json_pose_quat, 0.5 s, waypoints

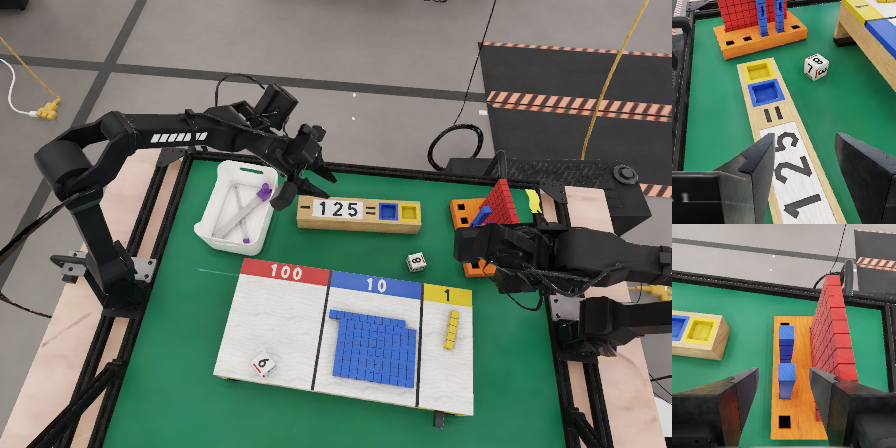R 165 -258 144, 71 11 -70, 16 -99 0, 43. L 231 66 136, -22 -82 -54, -97 26 0, 36. Camera -198 21 824, 45 3 -89, 9 -100 2
{"right": {"position": [0.165, -0.258, 0.144], "rotation": [0.029, -0.918, -0.075, -0.388], "gripper": 0.043}, "left": {"position": [0.231, 0.066, 0.136], "rotation": [0.381, 0.533, -0.695, 0.295], "gripper": 0.036}}

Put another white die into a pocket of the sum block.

{"right": {"position": [0.146, -0.210, 0.206], "rotation": [-0.004, -0.953, -0.117, -0.280], "gripper": 0.044}}
